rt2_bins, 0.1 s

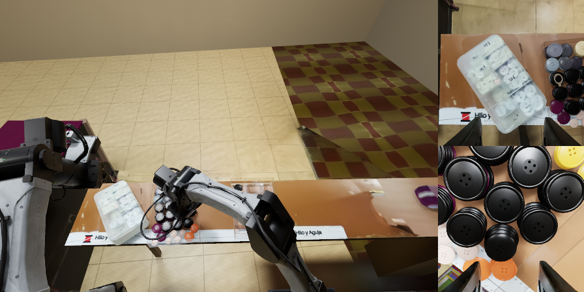R 271 98 83, 10 9 -99, 73 -68 2, 42. L 279 327 305, 46 1 -89, 0 -100 -1, 43. Camera -53 -2 815, 65 -3 -76, -3 -100 1

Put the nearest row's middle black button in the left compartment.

0 124 131 124 128 129 130 145 128 128 128 128 128 128 145
